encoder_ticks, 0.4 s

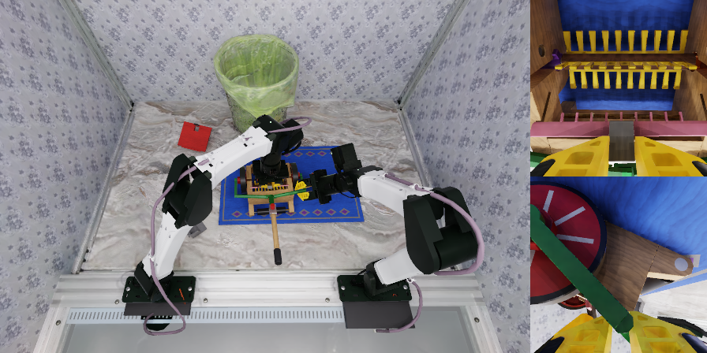R joints 16 89 44 -18 -42 95, 277 -109 86, 14 73 -66, -90 -19 -40, 10. L joints -46 130 120 -81 1 -51, 298 -12 99, -4 2 -100, 8 -100 -2, 15. Camera -112 -2 853, 50 0 -87, 0 -100 -1
2227,3055,2543,1847,1568,3134,10,1520,3530,3408,1123,2064,1468,15

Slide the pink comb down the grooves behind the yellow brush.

2223,3053,2541,1850,1569,3136,0,1522,3528,3405,1133,2069,1471,0
